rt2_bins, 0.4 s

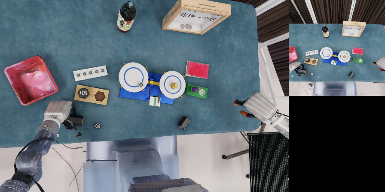R 325 -375 152, -18 19 -97, 72 69 0, 34, tips -14 95 124, -27 129 139, -29 76 89, -43 78 74, -58 79 61. L 296 328 29, -44 -51 -74, 88 -11 -45, 50, tips 8 88 128, 26 130 145, 23 80 76, 40 82 68, 57 81 60. Camera 350 246 894, 5 -25 -97, -3 -97 25

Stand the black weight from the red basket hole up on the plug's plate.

0 128 128 128 128 128 128 158 128 128 128 128 128 128 128 128 128 128 128 128 128 128 128 128 124 128 175 120 100 117 128 128 128 128 128 128 128 128 128 128 128 128 128 128 128
